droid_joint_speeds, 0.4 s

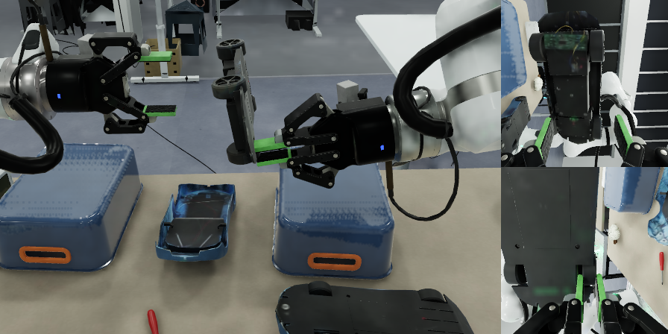R joints -9 4 29 -127 95 113 -38, 486 -9 248, 3 98 -18, -2 -18 -98, 17. L joints -9 13 9 -113 -92 88 38, 577 119 309, -1 -100 0, 0 0 100, 76. Camera -85 34 571, 86 -3 -52, -4 -100 0

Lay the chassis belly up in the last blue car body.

[0.07, 0.02, 0.03, 0.12, -0.29, 0.24, 0.27, 1.00, 0.15, 0.02, 0.09, 0.02, 0.12, -0.21, 0.00, 0.15]
